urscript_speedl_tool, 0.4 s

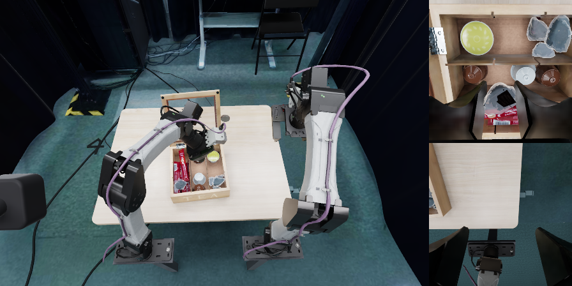R 235 586 417, 0 90 43, 100 -1 2, 86. L -59 763 455, 49 87 6, 12 0 -99, 35. Camera 884, -1 83 56, 100 1 0

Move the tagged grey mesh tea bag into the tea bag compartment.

speedl(in_tool([0.000, 0.000, 0.000, 0.00, 0.00, 0.00]), a=5) # right
rq_move(0) # right
speedl(in_tool([0.114, 0.023, 0.053, 0.05, -0.01, 0.07]), a=5) # left
rq_move(158) # left
